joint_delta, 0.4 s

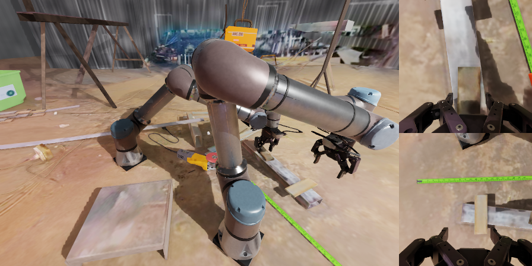R joints 45 -102 123 -110 -90 -20, 360 -534 192, 0 0 -100, 41 91 0, 87. L joints 30 -42 63 -110 -90 -111, 511 -244 62, 0 1 -100, -79 62 1, 70. Camera -363 -475 670, 66 55 -51, 64 -77 0

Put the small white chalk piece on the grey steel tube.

R500500500500500500501 L538391622487507539499
